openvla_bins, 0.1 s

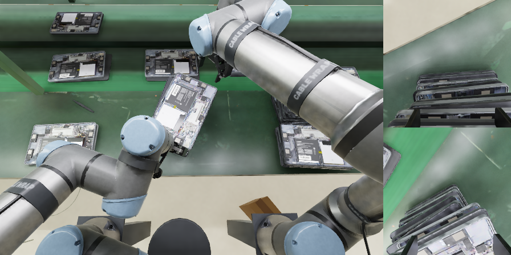R 60 -193 703, -20 56 81, 64 70 -32, 88. L -85 56 663, 2 14 99, -92 -40 7, 88. Camera 771, 1 -41 -91

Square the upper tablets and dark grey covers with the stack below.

130 131 127 128 131 135 255 128 127 128 128 128 128 255
